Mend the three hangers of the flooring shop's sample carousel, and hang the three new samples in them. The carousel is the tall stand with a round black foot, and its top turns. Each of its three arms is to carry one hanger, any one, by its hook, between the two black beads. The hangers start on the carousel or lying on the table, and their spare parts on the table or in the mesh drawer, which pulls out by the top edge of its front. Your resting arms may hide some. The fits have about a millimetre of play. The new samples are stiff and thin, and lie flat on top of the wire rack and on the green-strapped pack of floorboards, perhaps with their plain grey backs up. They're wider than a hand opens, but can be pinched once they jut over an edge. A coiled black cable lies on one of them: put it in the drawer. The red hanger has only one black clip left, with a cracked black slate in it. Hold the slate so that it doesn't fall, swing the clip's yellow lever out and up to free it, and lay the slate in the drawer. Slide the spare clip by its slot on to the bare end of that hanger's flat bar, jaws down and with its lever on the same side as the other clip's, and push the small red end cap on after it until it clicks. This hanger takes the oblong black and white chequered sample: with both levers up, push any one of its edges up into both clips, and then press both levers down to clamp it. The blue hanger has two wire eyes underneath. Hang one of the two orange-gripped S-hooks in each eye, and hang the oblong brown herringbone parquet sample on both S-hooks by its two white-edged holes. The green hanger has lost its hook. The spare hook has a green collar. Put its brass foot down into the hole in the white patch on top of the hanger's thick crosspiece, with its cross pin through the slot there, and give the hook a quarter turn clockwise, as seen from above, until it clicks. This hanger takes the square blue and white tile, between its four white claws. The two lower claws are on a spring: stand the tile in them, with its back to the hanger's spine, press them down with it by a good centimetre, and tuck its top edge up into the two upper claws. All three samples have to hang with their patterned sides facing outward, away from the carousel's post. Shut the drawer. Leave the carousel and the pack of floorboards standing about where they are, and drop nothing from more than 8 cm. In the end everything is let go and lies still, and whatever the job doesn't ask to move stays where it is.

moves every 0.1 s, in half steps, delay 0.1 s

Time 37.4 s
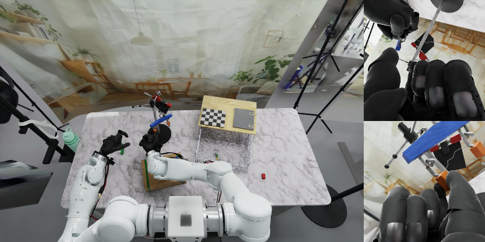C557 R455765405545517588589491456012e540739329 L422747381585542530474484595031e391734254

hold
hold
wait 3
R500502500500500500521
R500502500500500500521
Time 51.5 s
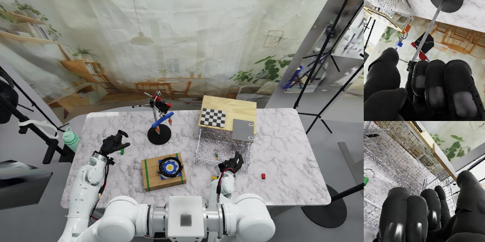C557 R573778376547467582478406475032e531754249 L422747381585542530474484595031e391734254

R500490544482498522500
R503490539483496517500
R507494531484498513500e523522551
R505492519492500506500e538518528
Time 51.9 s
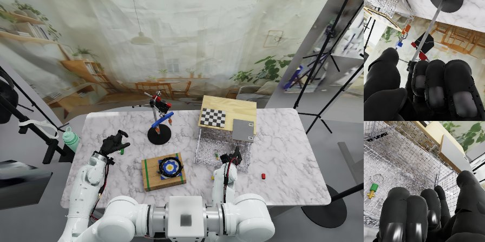C557 R573778383549487586493401488032e534758258 L422747381585542530474484595031e391734254

R502492519493498503500
R498500517489496506500
R502498519492498506500e522512531
R503500516491500508500e525510531
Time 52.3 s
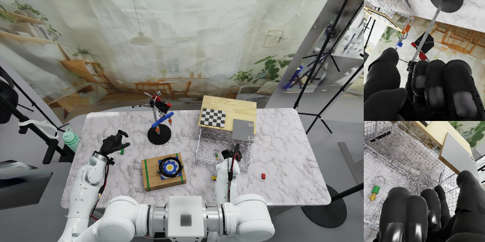C557 R573778386548494587497400495032e538760265 L422747381585542530474484595031e391734254

R501498517491498505500
R500496518491498505500
R502498512495498504500
R501496507
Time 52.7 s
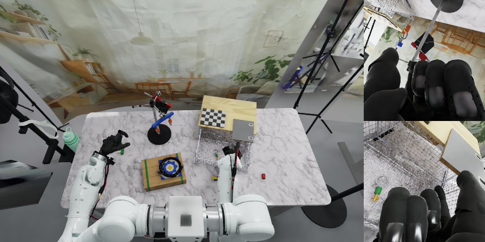C557 R573778389547501588500400501032e540762269 L422747381585542530474484595031e391734254

hold
hold
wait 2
R499496521
R497494538502496499500
